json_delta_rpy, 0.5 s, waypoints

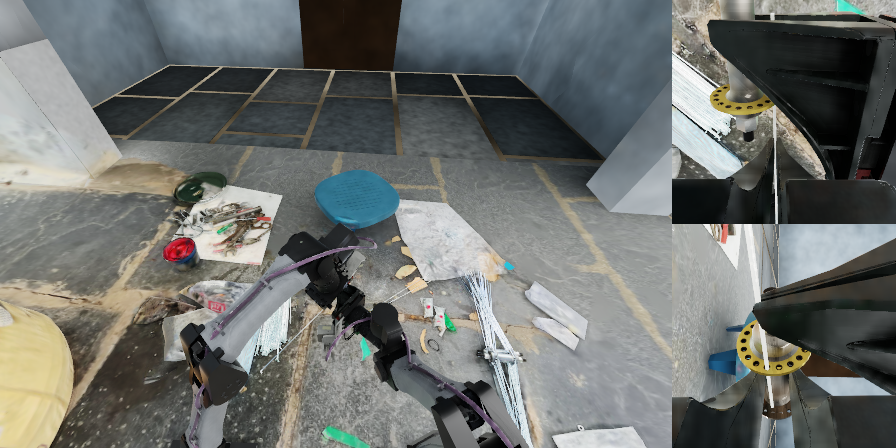R 363 -43 219, 64 76 -5, 5 2 100, 17. L 301 -14 233, 23 -17 -96, -65 -76 -2, 1. Camera -44 -53 876, 70 2 -71, 3 -100 0

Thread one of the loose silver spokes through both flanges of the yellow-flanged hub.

{"right": {"position": {"x": -0.2, "y": 0.1, "z": 0.2}, "rotation": {"roll": 0.0, "pitch": -0.1, "yaw": 0.1}, "grip": 0.00}, "left": {"position": {"x": 5.0, "y": -4.6, "z": -0.1}, "rotation": {"roll": 0.0, "pitch": -0.1, "yaw": -0.1}, "grip": 0.00}}
